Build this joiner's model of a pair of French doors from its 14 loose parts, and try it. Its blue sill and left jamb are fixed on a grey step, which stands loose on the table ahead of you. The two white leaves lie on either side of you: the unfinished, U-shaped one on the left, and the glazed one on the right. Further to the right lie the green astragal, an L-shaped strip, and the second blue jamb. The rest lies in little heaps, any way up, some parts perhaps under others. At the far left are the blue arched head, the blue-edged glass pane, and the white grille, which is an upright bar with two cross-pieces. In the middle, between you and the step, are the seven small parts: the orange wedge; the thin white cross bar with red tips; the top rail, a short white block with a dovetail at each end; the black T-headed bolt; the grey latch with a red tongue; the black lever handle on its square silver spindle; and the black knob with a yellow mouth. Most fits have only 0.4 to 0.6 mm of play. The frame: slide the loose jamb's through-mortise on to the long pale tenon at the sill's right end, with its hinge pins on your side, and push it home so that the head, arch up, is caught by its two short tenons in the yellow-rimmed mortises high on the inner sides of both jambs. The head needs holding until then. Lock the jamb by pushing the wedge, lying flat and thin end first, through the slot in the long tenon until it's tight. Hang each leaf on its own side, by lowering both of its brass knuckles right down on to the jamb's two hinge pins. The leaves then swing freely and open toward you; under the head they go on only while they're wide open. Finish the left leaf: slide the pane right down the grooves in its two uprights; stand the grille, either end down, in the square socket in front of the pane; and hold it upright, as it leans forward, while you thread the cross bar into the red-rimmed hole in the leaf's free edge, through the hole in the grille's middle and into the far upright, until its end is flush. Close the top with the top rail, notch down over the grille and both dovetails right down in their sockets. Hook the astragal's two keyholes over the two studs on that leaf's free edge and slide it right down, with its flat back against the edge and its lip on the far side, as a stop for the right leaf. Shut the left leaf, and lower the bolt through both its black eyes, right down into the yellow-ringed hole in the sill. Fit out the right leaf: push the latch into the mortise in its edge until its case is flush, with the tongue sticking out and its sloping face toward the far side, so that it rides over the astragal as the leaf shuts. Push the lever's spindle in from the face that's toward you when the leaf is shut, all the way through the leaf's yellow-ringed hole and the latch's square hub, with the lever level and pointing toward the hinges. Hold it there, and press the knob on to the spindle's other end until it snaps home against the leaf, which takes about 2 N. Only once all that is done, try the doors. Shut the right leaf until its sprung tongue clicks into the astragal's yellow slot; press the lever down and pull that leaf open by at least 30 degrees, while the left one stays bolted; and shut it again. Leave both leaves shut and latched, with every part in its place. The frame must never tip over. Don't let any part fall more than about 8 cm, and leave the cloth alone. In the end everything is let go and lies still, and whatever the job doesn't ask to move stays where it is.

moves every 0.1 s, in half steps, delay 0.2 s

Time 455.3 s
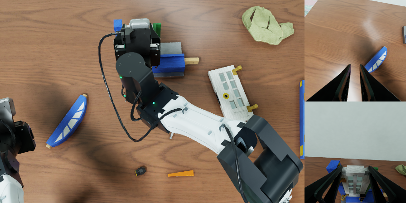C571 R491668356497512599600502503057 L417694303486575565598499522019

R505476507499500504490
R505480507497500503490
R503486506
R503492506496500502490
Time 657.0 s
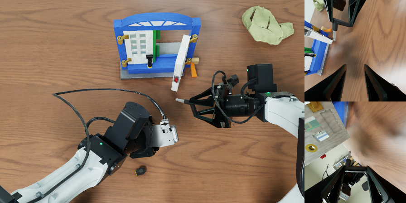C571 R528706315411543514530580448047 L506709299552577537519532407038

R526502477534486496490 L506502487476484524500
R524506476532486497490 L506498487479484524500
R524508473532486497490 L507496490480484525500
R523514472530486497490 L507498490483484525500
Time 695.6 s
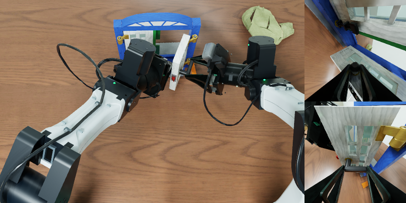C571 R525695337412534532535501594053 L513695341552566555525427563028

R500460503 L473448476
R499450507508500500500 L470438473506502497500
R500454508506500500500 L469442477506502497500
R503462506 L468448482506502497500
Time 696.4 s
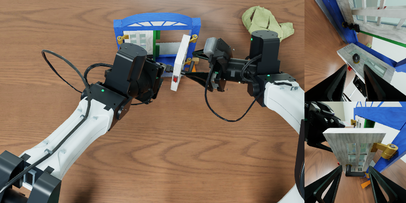C571 R525689337412535532535501594058 L508689335551566555525427564036

R503488503 L489480498
R503488503 L489480498
R503488503 L491480498
R503492503 L496488499
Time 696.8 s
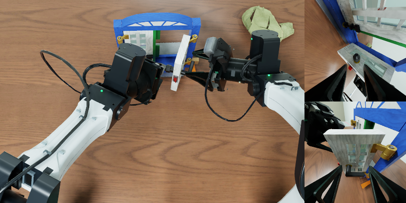C571 R525688337412534532535501594058 L507689334551566555525427564036

R503496503 L499496499
hold
hold
hold
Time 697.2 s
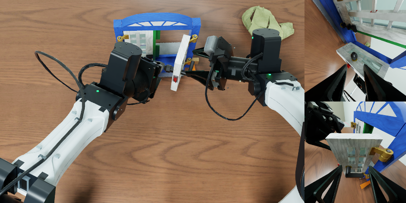C571 R525687337412534533535499594058 L507687334553565555525426562036

hold
R488516481494504500460 L481502494502498507500
R477530460490508502460 L464504489505498515500
R476534452486516501462 L440502483511500524500
R481538450479524502481 L425498481516502530500
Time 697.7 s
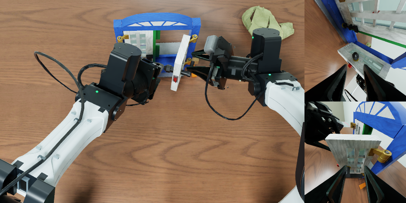C571 R525686338412533534535496594029 L505688333552566554527427563036

R493532469480522501500 L441498490514500523500
R493528481482526502500 L441498490516502528500
R489530488485528502500 L430506485514502532500
R487532485483526501500 L427506482514502532500
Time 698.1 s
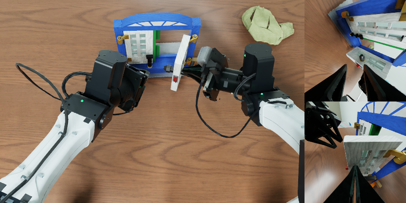C571 R521687332415533540542497591000 L496687329545569557535428560036

R488532492483532501500 L423500484516502533500
R489528501486536501500 L420502481516502536500
R490528502486536501500 L420506481516502536500
R496540507483542501500 L417506481516504539500
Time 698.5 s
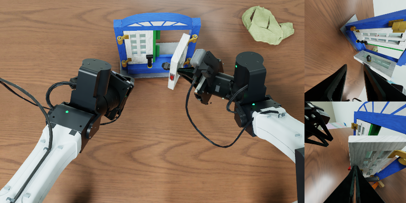C571 R516687332420533551553498585000 L483688324535572560547431555036

R499550513483546498500 L414506479515504540500
R502554510481544497500 L423506481513504536500
R498540526487550499500 L433504485513504533500
R495528538490554502500 L437506486511504532500
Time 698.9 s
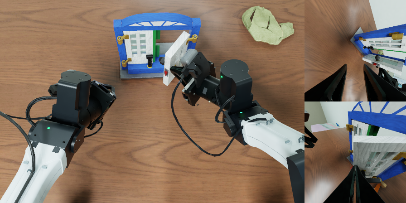C571 R513687334428533561564499577000 L472688320526572564558435550036

R495530541490560502500 L456506492507502525500
R501528547492564500500 L474504498504502517500
R507522549494566500500 L487504502501500511500
R510524549496566502500 L490504502499498507500
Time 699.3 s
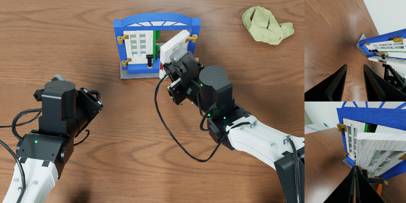C571 R508688338442535574579500561000 L464688317519571568566440545036

R516520547496566502500 L492504503500498506500
R522518544497564503500 L490502505
R527516533497550503500 L493502505
R528514528497542503500 L494502503
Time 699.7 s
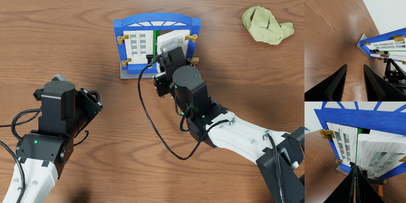C571 R505688344464534587592500538000 L463688317518572568568441544036

R525516523499536501500 L497502503
R517516520499532501500
R514518518499526501500
R515518516499524501500
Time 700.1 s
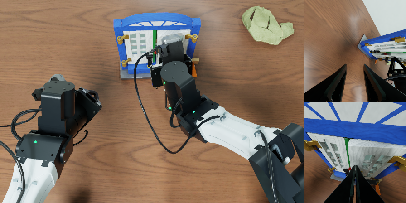C571 R507685349480533592598501520000 L462688317516572568569442544036

R515518516499522501500
R512522511497518500500
R511524512497516500500
R511524512497516500500
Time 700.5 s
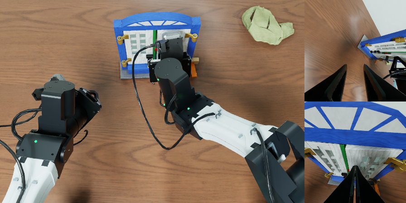C571 R508684351488532594599502512000 L462688317516572568569442544036

R508524510497514500500
R507526507497512500500
R507526507497510500500
R507526507497508500500
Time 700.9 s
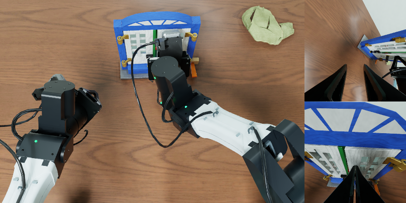C571 R508684352492532594600502508000 L462688318516572568569442544036

R507526507497508500500
R506524503497506500500
R504514501
R501504501
